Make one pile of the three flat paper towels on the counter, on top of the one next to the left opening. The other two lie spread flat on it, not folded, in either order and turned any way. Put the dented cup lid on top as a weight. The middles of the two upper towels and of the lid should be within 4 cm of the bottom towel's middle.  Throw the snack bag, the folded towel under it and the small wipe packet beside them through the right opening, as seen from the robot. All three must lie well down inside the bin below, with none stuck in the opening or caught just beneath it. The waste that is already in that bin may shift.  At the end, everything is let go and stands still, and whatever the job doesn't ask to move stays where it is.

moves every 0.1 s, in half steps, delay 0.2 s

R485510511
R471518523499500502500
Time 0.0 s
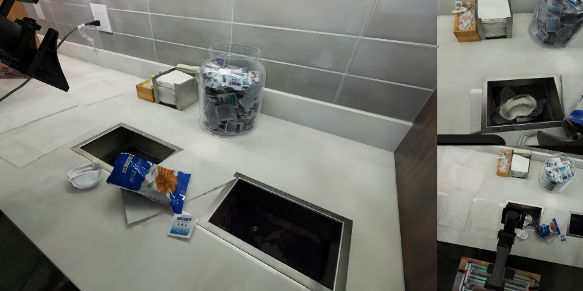C537 R410551368542570558581498442074

R434544546494500505492
R411572561489504509492
R395594572485508511492
R397606576482512511500
R401616579480516510492
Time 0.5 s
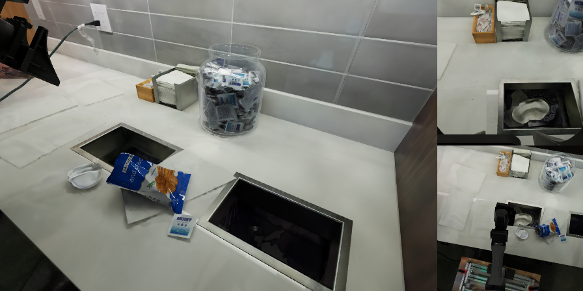C537 R398552378539568562585500447064

R402618577479516509500
R400614576480516507491
R401608579482516507500
R398594586488516506491
R397582591492514504500
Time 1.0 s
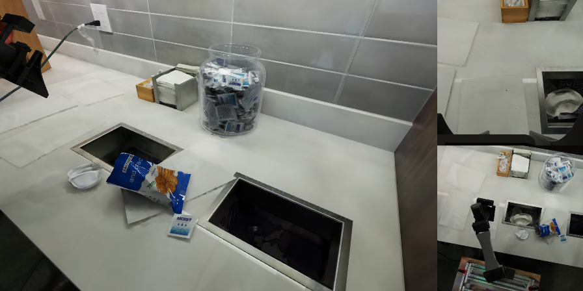C537 R373570395534577554585499448050

R396582588492514504492
R398590582489512505500
R412594567489510505500
R426592555490510503500
R450576535492508501500
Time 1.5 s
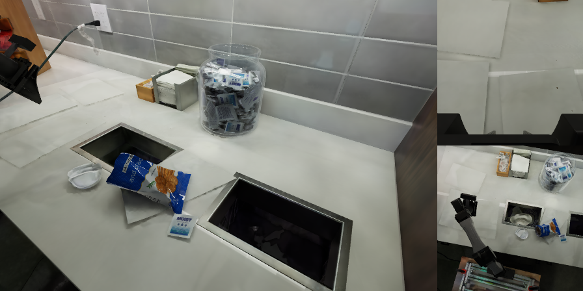C537 R348587416532581549584500445038

R465562524493508500500
R482542511494506498500
R492532504494504498500
R497530498492504497500
R498532496492502497500
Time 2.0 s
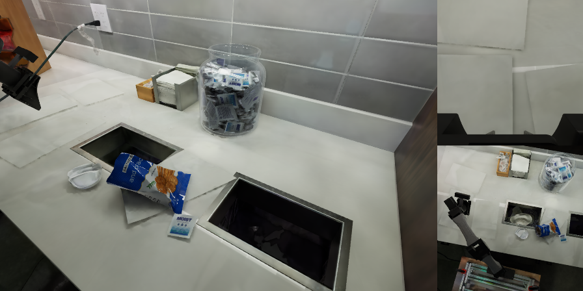C537 R341594421531582547582501443038

R500532497494502495500
R499534494492502494500
R498532496492502497500
R498524496494500498500
R501512496
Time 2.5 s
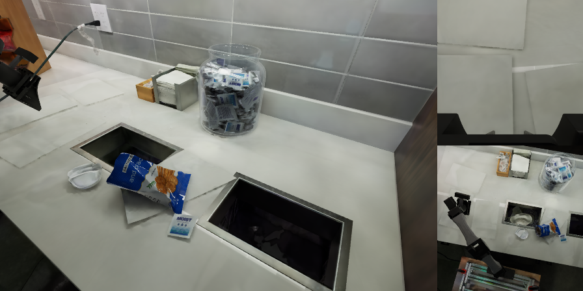C537 R341596421533583546582500442038

R501502496
R501500496
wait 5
R496500492
R494500488
R493506490
R496508495
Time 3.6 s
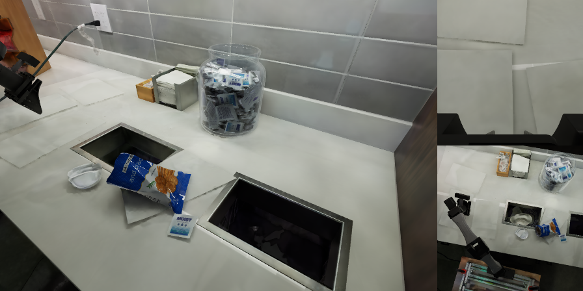C537 R341599420533584543582497442038

R500508500
R502506504506500502500
R502504504506500502500
R500508503
R502506501
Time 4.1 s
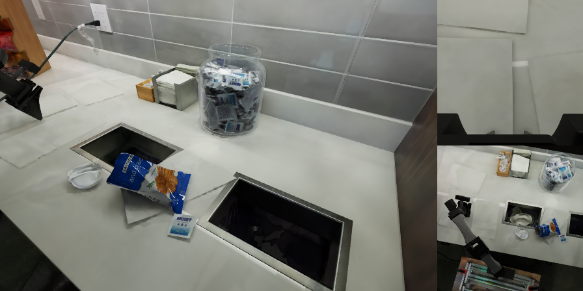C537 R340603419533584543582497443038

R503506500
R503506500
R503506500
R501506498
R503506500
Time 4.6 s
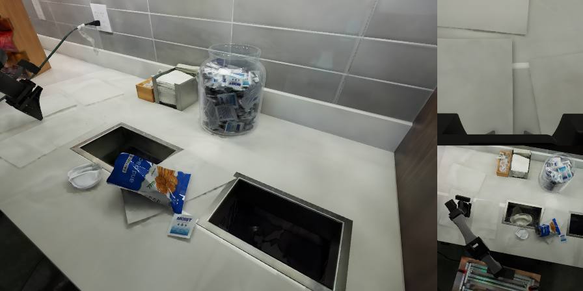C537 R340603419533583544582498443038

R503504500
R503506500
R503506500500500500461
R503504500500500500461
R505506494498500499475
R502506494497500500493
R502504494497500500493
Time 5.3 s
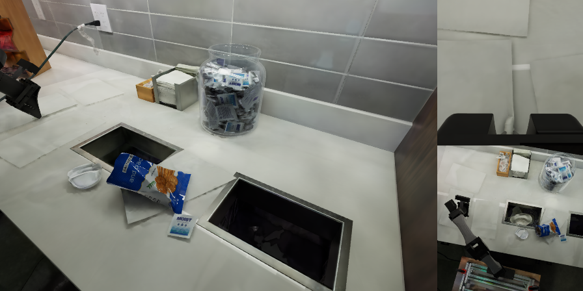C537 R340603420533583545582499443007

R501504496497500500493
R501504496
R501504496
R501504496
R500504497
R500504497
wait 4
R498482499
R500462497
R504420495502496501493
R504382505509492504493
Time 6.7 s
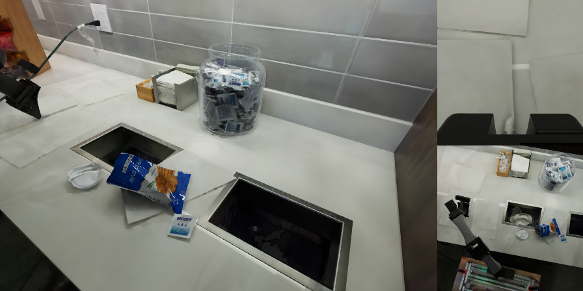C537 R340603418534583544582497442007

R506338509518486506493
R514310505524482505493
R533304485525482506493
R549302474528482506493
R576360457526486504493
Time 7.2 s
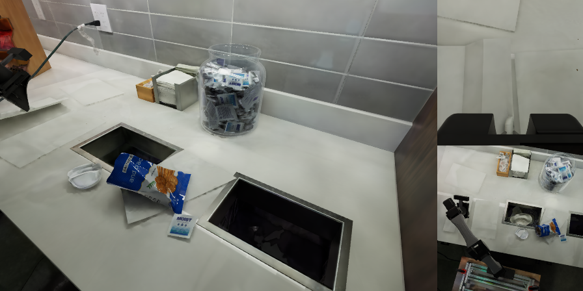C537 R342585410531588537586491450007

R598418447526488504493
R606490436517492500493
R604534439508492499493
R587552452505492496493
R577550459507492498493
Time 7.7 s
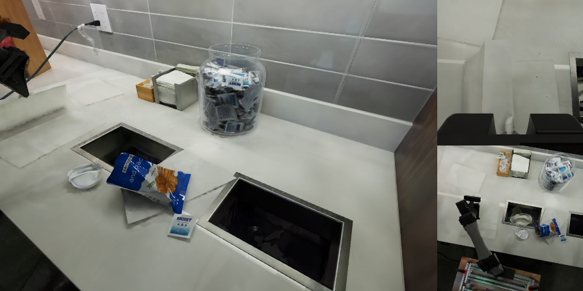C537 R362577397527585546587498451007

R565538468510492497493
R560528475511492498493
R556526484512492497493
R554528487512494497493
R543518492512494497493
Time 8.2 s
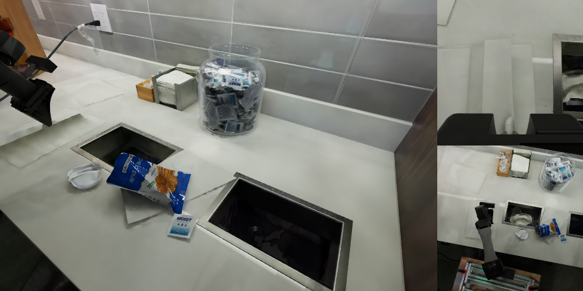C537 R374593388525586543588498453007

R535506496512496497493
R523482509514496495493
R515466516516496495493
R513462519516498495493
R513462519516498495493
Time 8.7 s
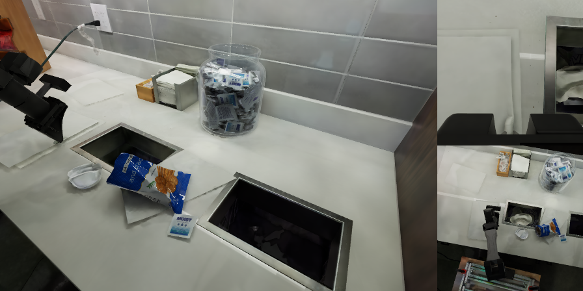C537 R380602384523587543589499454007

R513462519515500493493
R513462519515500493493
R511466515512502494493
R509476514508502496493
R506484512507500498493
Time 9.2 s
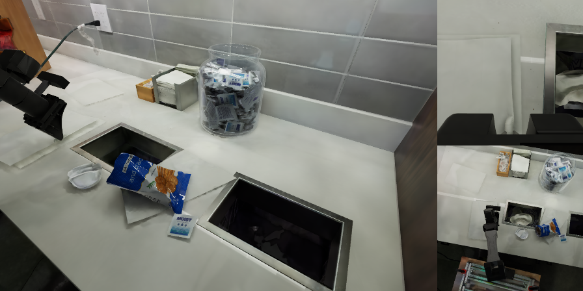C537 R381600385523586546590500456007

R506486512
R504488508
R502490507
R501492506
R499494504
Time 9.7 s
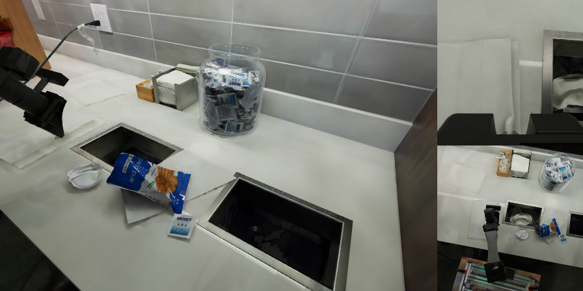C537 R381599386524584548590500456007

hold
hold
hold
R500500500500502500515
R500500500500502500515
R500498500500500500514
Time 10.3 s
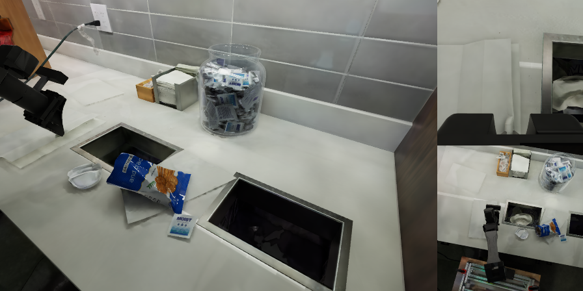C537 R381598386524584549590500456007

hold
hold
hold
hold
hold
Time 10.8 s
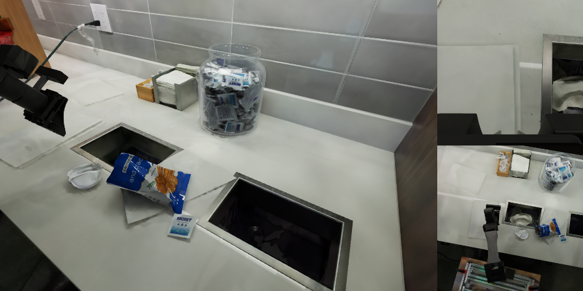C537 R381598387524583549590500456022

hold
hold
hold
hold
hold
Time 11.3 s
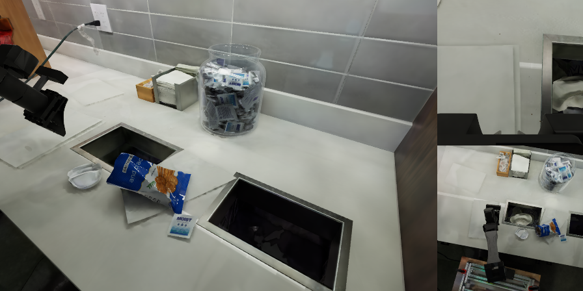C537 R381598387524584549590500456022

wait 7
R499482504501502498500
R500462507
R498436540509506494505
R495420571514510491505
R490454612515514489506
R484508637513518489500
R485558643507520490505
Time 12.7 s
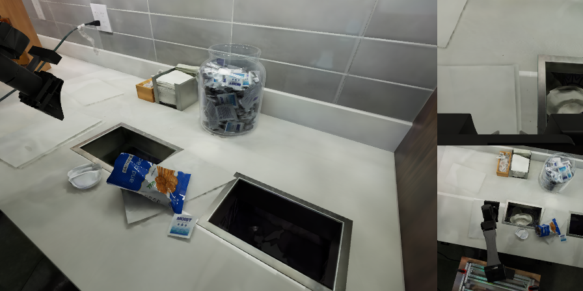C537 R382581397529577557588501453027

R485570640505522489500
R487560644508522489500
R488546649512522487500
R487546647514522488505
R488552642514522488505
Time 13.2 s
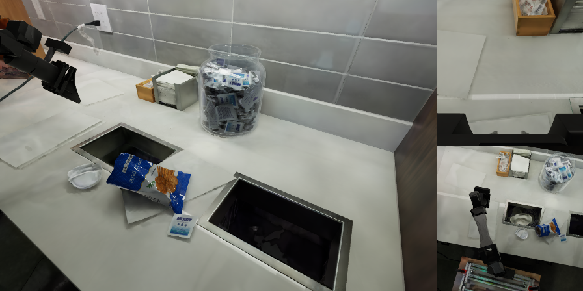C537 R378587429540569560584499445032

R488558622510520490500
R489560603505518489500
R491558573501514491500
R493552554502510494500
R492548529498508496500
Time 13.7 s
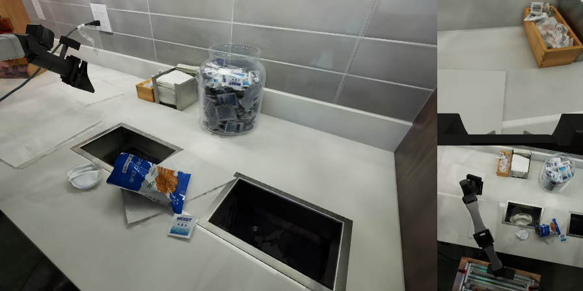C537 R377589453550560563578500438037

R492546514497504498500
R491550506494502498500
R489554505493502500500
R490556500490502500500
R489556502490500500500
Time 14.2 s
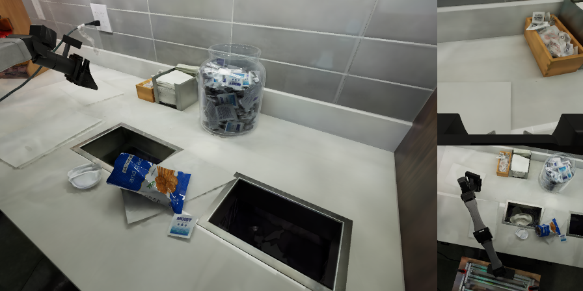C537 R377589458553556563576501435037

R489550502493500500500
R492536501
R497520498
R502512497
R504508498
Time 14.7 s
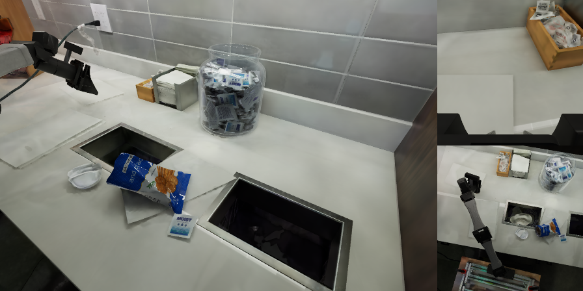C537 R375595458554558562576499435037

R503504500
R503504500
R503504500
R503504500
R501504498
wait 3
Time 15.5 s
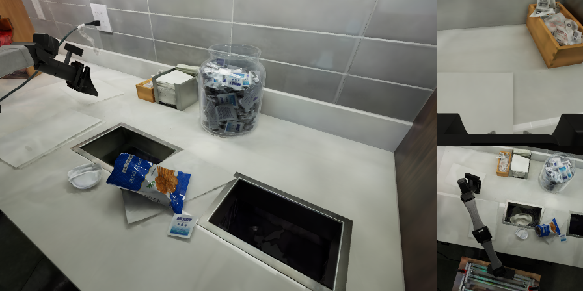C537 R375596458554558561576498435037

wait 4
R503520500
R503542500
R501544491
R501516491
R498516489
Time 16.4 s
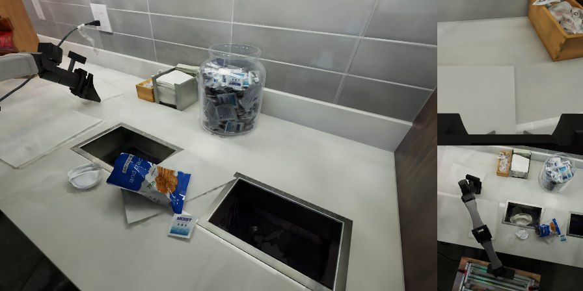C537 R376603459554557561575499434037

R498514489493496500500
R495514489492496501500
R495514489492496501500
R497514490492496501500
R497512490492496501500
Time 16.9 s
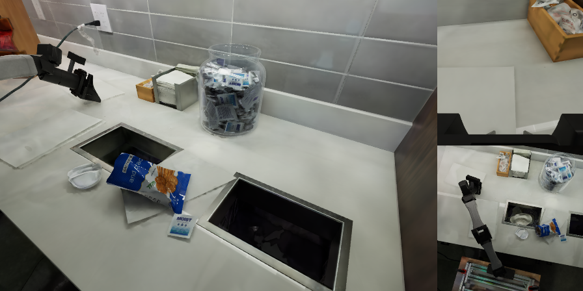C537 R376603459555556563575500434037

R495512489492496501500
R496512492494496501500
R495510494494496501500
R496512492492498501500
R496512492494498501500
R497510498
R497512498
R497512498494498501462
R498512499497498500462
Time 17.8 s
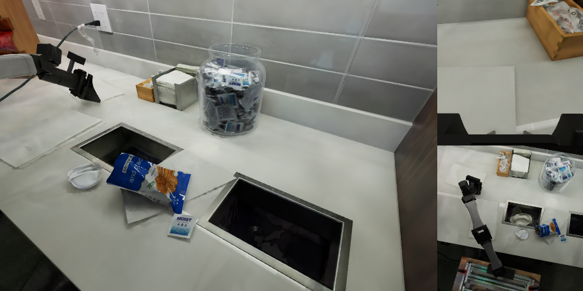C537 R376603458555557562575500434037

R500510500497498500477
R495512504499496502493
R494512505499496502493
R494512505499496502493
R495512504
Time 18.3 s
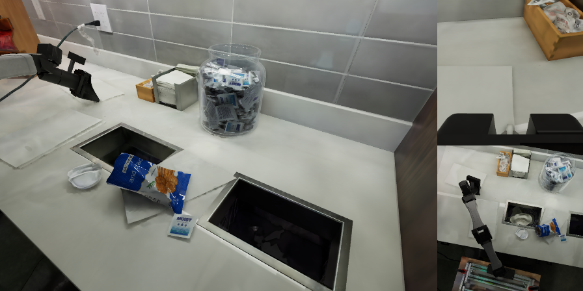C537 R377603457556557560574498433007

R495510504
R495512504
R495510504
R495510504
R495510504
R495510504
R495510504
R496490499
R494468495
R487428481500494503493
R482386470505492504493
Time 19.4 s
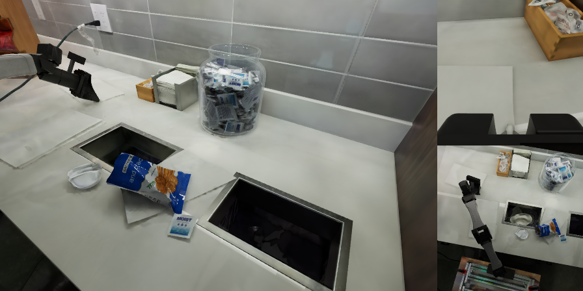C537 R377603457556557560575497434007

R471348449509490501493
R460316436516490502493
R449284428523490499493
R443268426528490498493
R443276422528490498493
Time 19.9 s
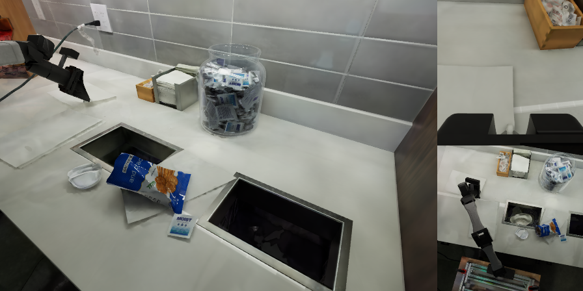C537 R372595445550566556579491439007

R448296418526492499493
R452316410523492499493
R450324406523494499493
R446348391526496502493
R442366379532500501493
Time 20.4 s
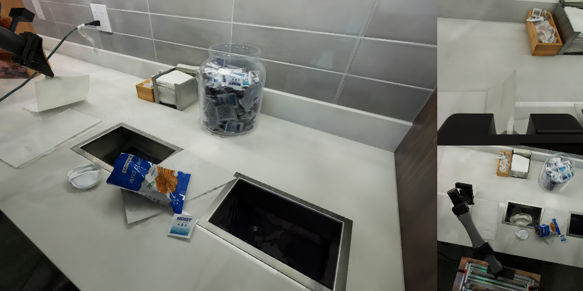C537 R359565425543567560586491449007

R479418369529506501493
R518464374527510500493
R560506390523512499493
R585526404518512499493
R598532413518512499493
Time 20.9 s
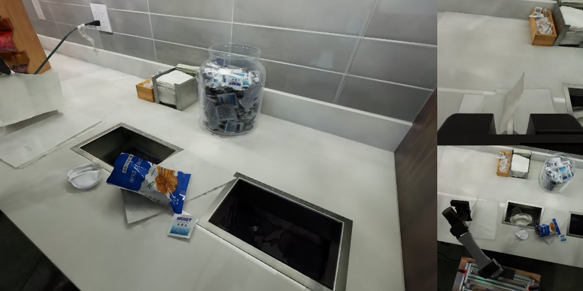C537 R351559402538564567589495454007

R596534419516508499493
R579530432516504499493
R569528446514500498493
R559528459514498498493
R555530466512498497493
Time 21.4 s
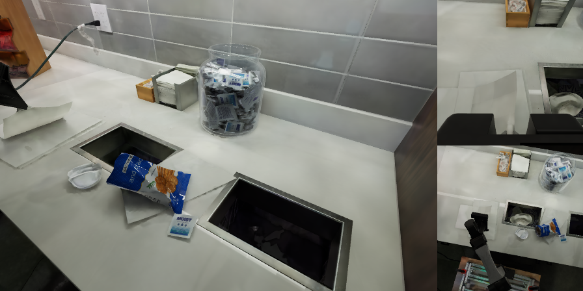C537 R370577383542562566586497449007

R551532471512500497493
R552534473512500497493
R552534476514500498493
R553534479512500497493
R542518486514498495493
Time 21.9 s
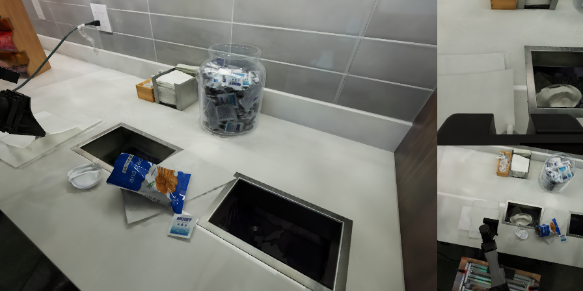C537 R379592375541563566586498449007

R533504492514498495493
R520480503515498493493
R516466509515500493493
R513464509512504494493
R514464508512504494493
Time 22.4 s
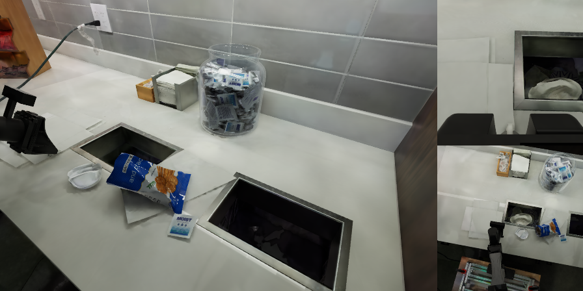C537 R385602371539563567587499451007

R514464508514506495493
R514464508514506495493
R513466509512506494493
R511474508508504496493
R508482506505504496493
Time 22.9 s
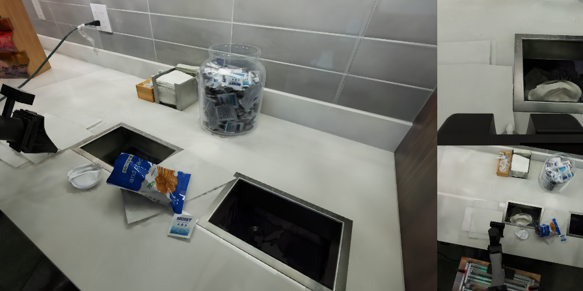C537 R385600372539561569587500451007

R508484506505504496493
R506484505504504498493
R505488504
R504490505
R504490505
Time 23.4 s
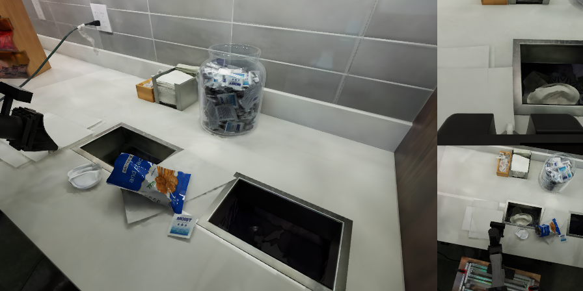C537 R386599372541559569586499450007

R502492504
R500496503
hold
hold
R498502499500500500515
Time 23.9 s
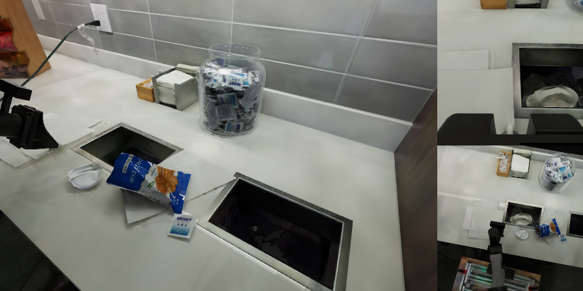C537 R386598373542558570586499449007

R498502499500500500515
R498502499500500500514
hold
hold
hold
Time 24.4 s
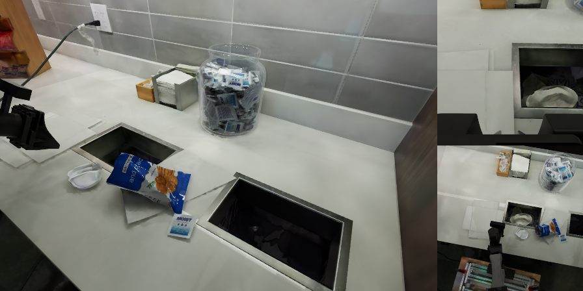C537 R387598373542558570586499449022

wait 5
R504486495499510504500
R508472493499520509500
R520430493503542517505
R531392495509560521505
R545398493511576525508
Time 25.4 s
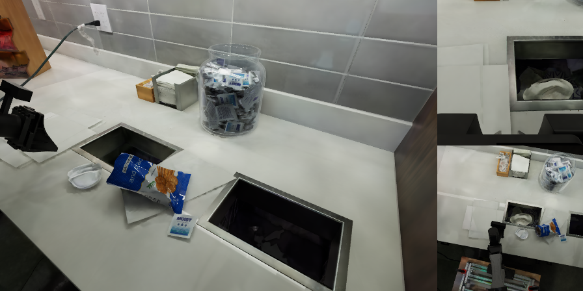C537 R387596369545564562581500442023

R554424487512586528505
R555466483508592533510
R547488487508592533507
R541500491509592531511
R541506491510592530506
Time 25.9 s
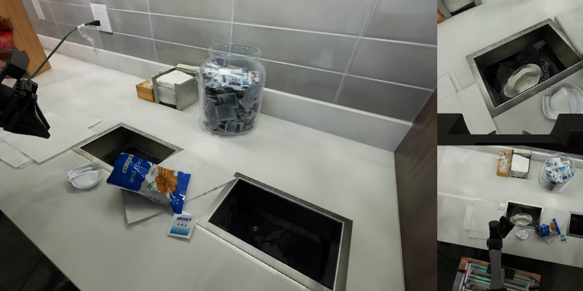C537 R393581364557573537547509412037

R544512490510594530511
R544516490510594530506
R544522490510592530511
R543526492510592530506
R538528493512590531511
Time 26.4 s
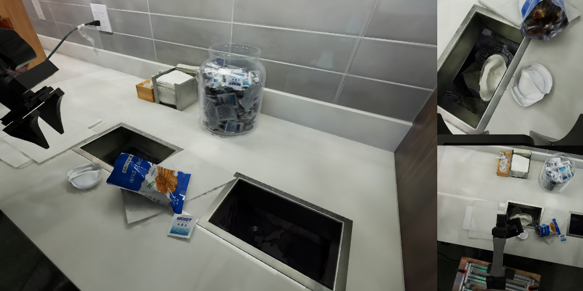C537 R401583358553585501487509401055

R534530495511588533506
R527528500510578530509
R524526505510568527500
R516520509510550520505
R510518507509538519500
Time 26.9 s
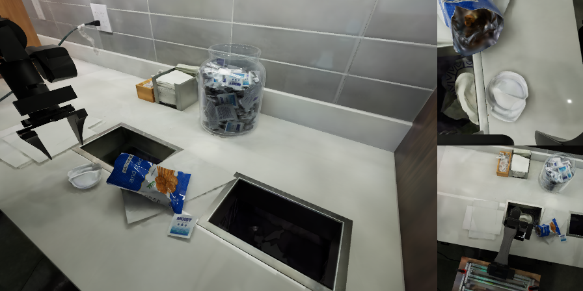C537 R409587353531592477435502424070

R503512510508524513500
R499510512505514511500
R496510512504508508500
R497510510502504507500
R497510510501502508500
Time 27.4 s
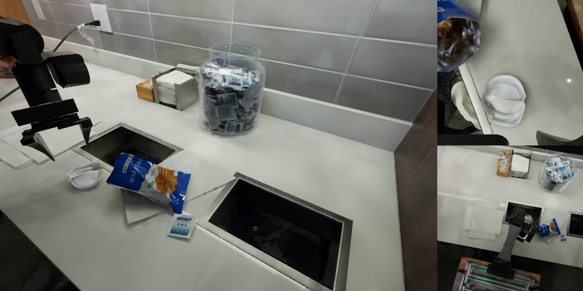C537 R411588352521594474421501438072

R499510509501502508500
R500508507501502506500
R499504504
hold
hold
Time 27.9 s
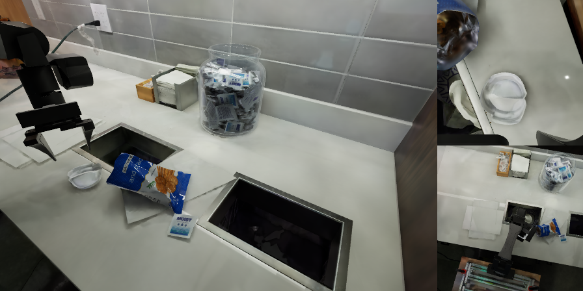C537 R411590354518595475421499439072

hold
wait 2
R514508488500494500500
R525516479500488500500
R518532479499488502500
R499548482495488504500
